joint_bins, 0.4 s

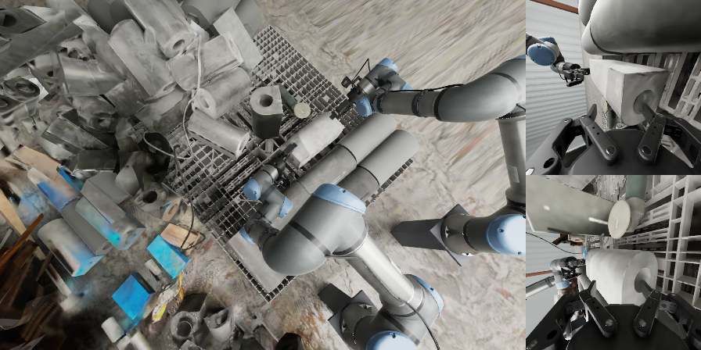R joints -97 -152 -84 -47 146 -16, 662 -246 122, -2 84 -55, 1 -55 -84, 87. L joints -79 -152 -101 -15 27 177, 658 2 123, 19 -87 -46, -10 45 -89, 88. Camera 458 331 1204, 17 -14 -97, -61 -79 1

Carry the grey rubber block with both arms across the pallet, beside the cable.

129 127 127 131 128 130 255 127 127 129 130 128 126 255
